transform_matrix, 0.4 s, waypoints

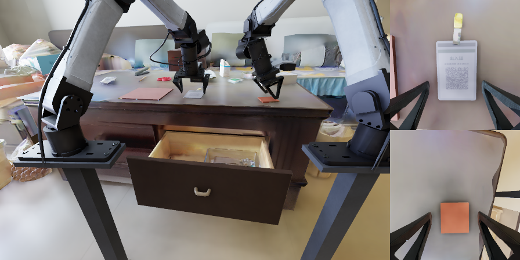R 375 -233 31, 3 -42 -91, -99 -11 2, 85. L 444 71 26, 36 -2 -93, -13 -99 -3, 98. Camera -315 8 225, 89 7 -46, 6 -100 -3
right matrix: 0.106 -0.994 0.026 0.375 -0.901 -0.107 -0.420 -0.233 0.420 0.021 -0.907 0.031; gripper: 0.085
left matrix: 0.923 -0.134 0.362 0.444 -0.136 -0.991 -0.022 0.071 0.361 -0.029 -0.932 0.026; gripper: 0.098

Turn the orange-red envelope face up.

right matrix: 0.111 -0.993 0.032 0.375 -0.902 -0.114 -0.416 -0.234 0.417 0.017 -0.909 0.015; gripper: 0.084
left matrix: 0.909 -0.134 0.396 0.448 -0.127 -0.991 -0.043 0.068 0.398 -0.011 -0.917 0.064
